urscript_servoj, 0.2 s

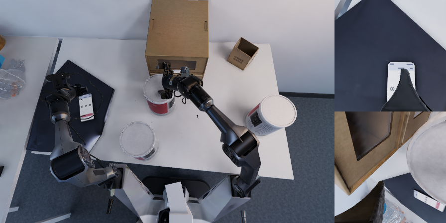R joints 39 109 -108 9 43 110, 411 82 237, 49 54 -69, -78 -9 -62, 99. L joints 26 86 -68 -7 35 18, 370 490 195, 58 27 -77, 31 -95 -10, 47. Camera -1 4 958, 34 5 -94, 5 -100 -3
servoj([0.6824, 1.9008, -1.8890, 0.1544, 0.7446, 1.9202]) # right
rq_move(2) # right
servoj([0.4554, 1.4962, -1.1828, -0.1164, 0.6123, 0.3060]) # left
rq_move(136) # left

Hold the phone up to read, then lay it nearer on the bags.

servoj([0.6854, 1.9244, -1.8880, 0.1433, 0.7567, 1.9143]) # right
rq_move(0) # right
servoj([0.4903, 1.6328, -1.2924, -0.1218, 0.7753, 0.3293]) # left
rq_move(222) # left
